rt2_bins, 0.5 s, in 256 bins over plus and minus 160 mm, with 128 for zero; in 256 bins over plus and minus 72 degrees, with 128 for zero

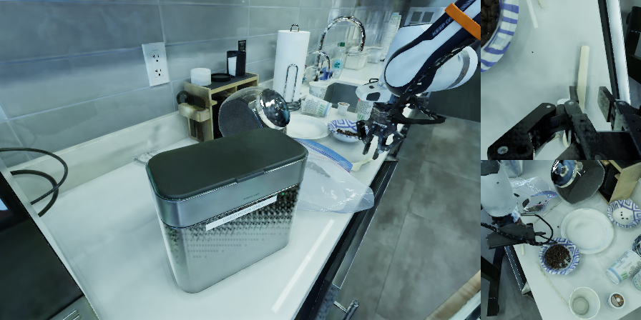R 441 -79 36, 1 -2 -100, -99 -14 0, 29. Camera 86 570 405, 74 -39 -55, -46 -89 2

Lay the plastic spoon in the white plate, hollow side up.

0 128 128 120 128 128 128 171
